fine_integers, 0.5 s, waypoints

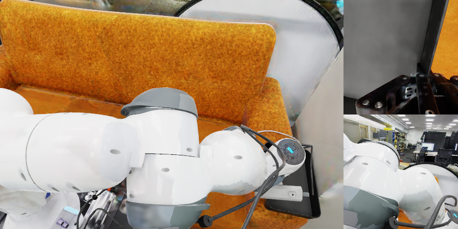R 394 -591 205, 28 -7 -96, -17 98 -12, 4. Camera -74 -383 1065, 57 20 -79, 33 -94 0
39389,-59084,20521,-2739,28523,-1410,404

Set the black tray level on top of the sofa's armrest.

39342,-59445,19283,-2737,28488,-1503,38
